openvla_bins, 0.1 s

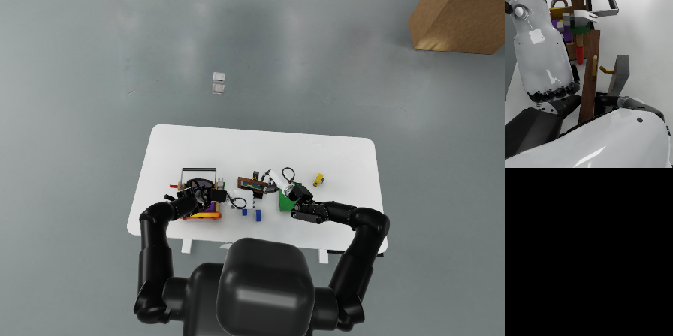R 36 68 1155, -78 20 60, 10 -89 44, 14, tips -19 119 199, -20 161 220, -32 110 174, -53 115 167, -72 125 156. L -36 186 1225, 2 56 83, 100 -4 0, 21, tips 30 115 189, 33 173 200, 39 126 148, 60 131 142, 82 134 135. Camera 1247, 1 -41 -91

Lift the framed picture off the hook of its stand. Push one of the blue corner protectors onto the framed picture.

127 129 128 128 128 128 0 128 128 128 128 128 128 128 128 128 128 128 128 128 128 128 128 128 128 128 128 128 0 128 128 128 128 128 128 128 128 128 128 128 128 128 128 128
